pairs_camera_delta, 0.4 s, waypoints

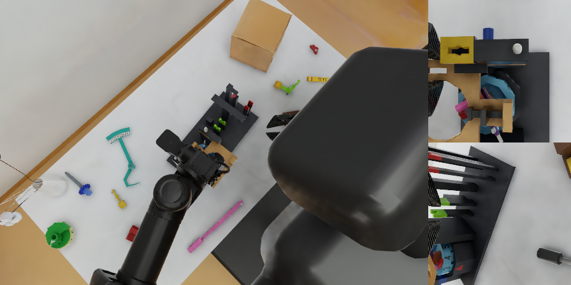R 167 -38 916, -69 6 72, -14 97 -21, 17. L -29 101 911, 1 21 98, 62 -77 16, 25. Camera 1049, 0 -20 -98

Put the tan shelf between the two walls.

R: rotation rx=+0.0 ry=+0.1 rz=+0.0 grip=+1 | L: position x=-5 y=-4 z=+0 rotation rx=+0.3 ry=-0.5 rz=-0.2 grip=-18
